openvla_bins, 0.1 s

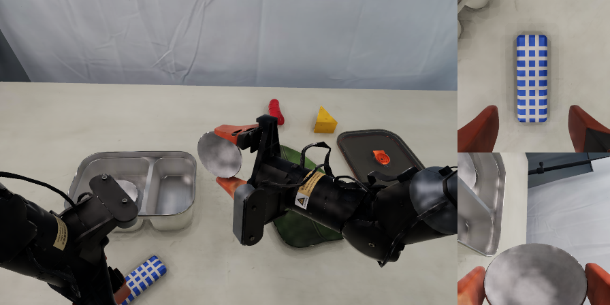R -6 7 464, -76 -32 57, 1 -88 -48, 78. L -160 165 410, 17 57 81, 69 51 -51, 57. Camera 485, 2 -71 -70

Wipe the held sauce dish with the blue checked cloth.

128 128 126 129 127 129 166 128 128 128 128 128 128 143
